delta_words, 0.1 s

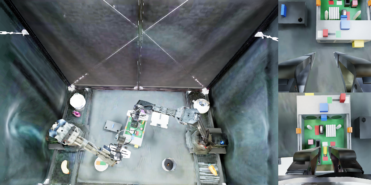R 3 1158 328, -9 95 -30, -96 -1 28, 16. L -95 1145 161, 13 85 50, 97 0 -25, 34. Camera 1251, 2 89 45, 100 -2 0

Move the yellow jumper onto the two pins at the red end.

R right 1 down 4 away 9 tipaway 0 close 1 L right 0 tipaway 0 close 1
